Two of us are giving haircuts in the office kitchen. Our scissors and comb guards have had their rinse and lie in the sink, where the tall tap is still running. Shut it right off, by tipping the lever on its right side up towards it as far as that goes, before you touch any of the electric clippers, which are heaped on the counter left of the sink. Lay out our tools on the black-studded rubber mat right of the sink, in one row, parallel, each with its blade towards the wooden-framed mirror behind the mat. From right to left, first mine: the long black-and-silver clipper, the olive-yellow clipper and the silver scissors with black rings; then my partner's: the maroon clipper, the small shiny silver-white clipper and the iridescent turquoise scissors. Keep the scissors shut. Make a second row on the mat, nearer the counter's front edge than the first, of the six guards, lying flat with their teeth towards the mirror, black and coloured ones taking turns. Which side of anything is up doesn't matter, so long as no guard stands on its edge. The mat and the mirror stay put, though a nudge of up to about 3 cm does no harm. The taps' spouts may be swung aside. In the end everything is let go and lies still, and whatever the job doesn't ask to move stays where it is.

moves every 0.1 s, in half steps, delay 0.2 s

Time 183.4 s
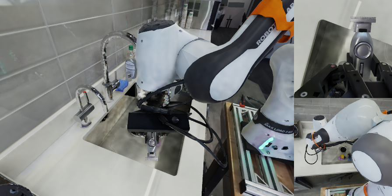C537 R509602326505600498400505506034e600466345

R550496585503536506490
R550496585503538506490
R549496583504536507490
R549496586504536507490
R549496586503538509490
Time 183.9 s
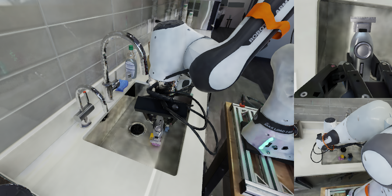C537 R517604342504600500404504529034e606464349

R548496585503538509490
R549494586501536510490
R549494586503536511490
R549492586503536511490
R549492586503536511490
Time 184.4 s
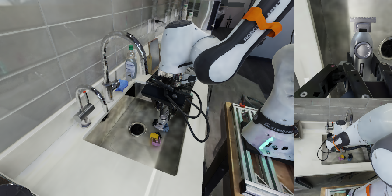C537 R525606359503600502414502551034e611463352

R549490586501536513490
R546490586501536513490
R535490560501526513490
R534488559501526513490
R534490562501528513490
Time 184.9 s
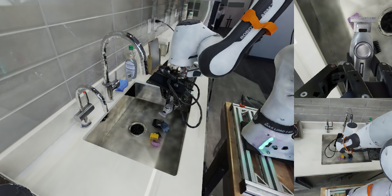C537 R533607376500600503428497569034e617462355

R539490576501532513490
R533490560501524513490
R534488564501524513490
R534488567500526514490
R538488577501532516490
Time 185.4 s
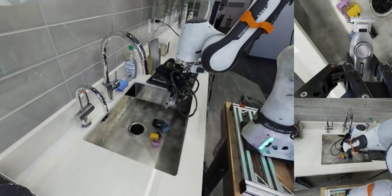C537 R539607389496600505442493581034e620461357

R530488563501524513490
R528488564501526513490
R524488568500528514490
R525488581500532514490
R521490566500526511490
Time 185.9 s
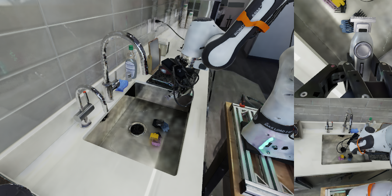C537 R545607401492599507455491589034e622461358

R517494570498526510490
R510494577497528511490
R508496592497530511490
R504496582497522508490
R501498591497522506490
